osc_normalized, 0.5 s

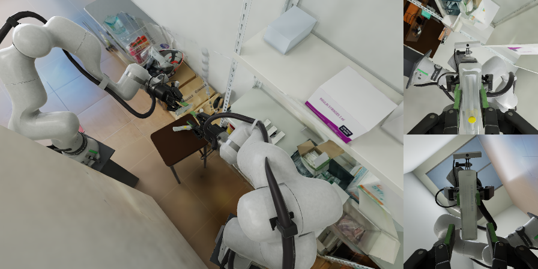R 355 -12 1024, 27 96 -8, -53 8 -84, 50. L 397 51 1006, -15 -99 1, 54 -7 84, 29. Camera -24 -264 1938, 33 17 -93, 46 -89 0

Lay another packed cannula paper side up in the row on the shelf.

[-0.006, -0.005, 0.011, 0.000, 0.000, 0.000, -0.10, 0.000, 0.000, 0.000, 0.000, 0.000, 0.000, 0.99]
